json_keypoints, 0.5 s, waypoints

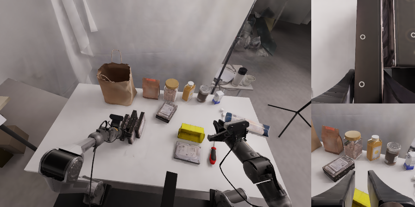R 250 -230 325, 91 27 -31, 29 -96 0, 16. L 307 246 70, 52 -8 -85, -15 -99 0, 25. Camera -117 25 871, 64 3 -77, 8 -100 2
{"right": {"points": [141.1, -262.6, 362.6, 245.1, -212.6, 325.2, 255.4, -246.7, 325.2]}, "left": {"points": [244.4, 255.4, 172.5, 303.1, 223.3, 70.4, 310.1, 268.1, 70.4]}}

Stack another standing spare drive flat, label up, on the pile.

{"right": {"points": [141.1, -262.7, 362.6, 245.2, -212.8, 325.1, 255.4, -246.8, 325.1]}, "left": {"points": [244.2, 259.6, 197.0, 305.8, 240.0, 95.4, 308.9, 259.8, 95.4]}}
